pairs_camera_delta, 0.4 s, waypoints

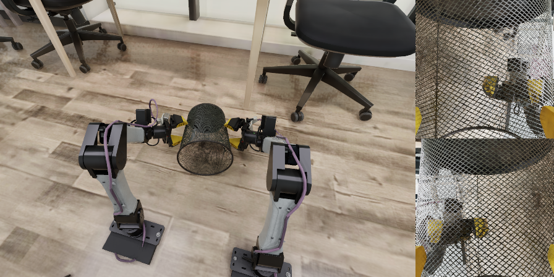R 96 -25 881, -84 -19 50, 26 68 69, 94. L -112 -35 888, 91 -7 42, 27 -68 -68, 94. Camera 810, 0 -63 -78

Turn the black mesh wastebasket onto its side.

R: position x=+9 y=+14 z=-6 rotation rx=-2.5 ry=-4.8 rz=-1.2 | L: position x=-14 y=+2 z=-9 rotation rx=+0.9 ry=+4.1 rz=+2.2
